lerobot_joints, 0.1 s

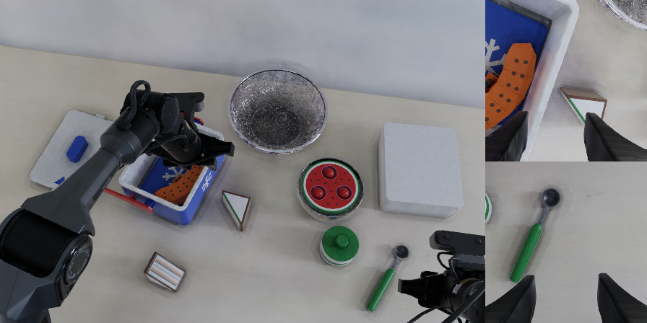R joints 9 67 -39 2 46 -2, 244 -295 147, 33 0 -94, 0 -100 -1, 46. L joints -12 112 -92 -15 62 -10, 411 142 146, 13 -24 -96, 3 -97 25, 43. Camera 8 -3 963, 45 7 -89, 16 -99 0
{"right_j1.pos": 8.8, "right_j2.pos": 66.7, "right_j3.pos": -39.1, "right_j4.pos": 1.9, "right_j5.pos": 45.9, "right_j6.pos": -1.7, "right_grip.pos": 46, "left_j1.pos": -11.9, "left_j2.pos": 111.5, "left_j3.pos": -91.5, "left_j4.pos": -14.7, "left_j5.pos": 62.3, "left_j6.pos": -10.3, "left_grip.pos": 43}

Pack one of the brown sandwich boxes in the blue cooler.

{"right_j1.pos": 8.8, "right_j2.pos": 66.7, "right_j3.pos": -39.1, "right_j4.pos": 1.9, "right_j5.pos": 45.9, "right_j6.pos": -1.7, "right_grip.pos": 46, "left_j1.pos": -18.0, "left_j2.pos": 113.1, "left_j3.pos": -91.9, "left_j4.pos": -8.5, "left_j5.pos": 61.4, "left_j6.pos": -30.9, "left_grip.pos": 43}
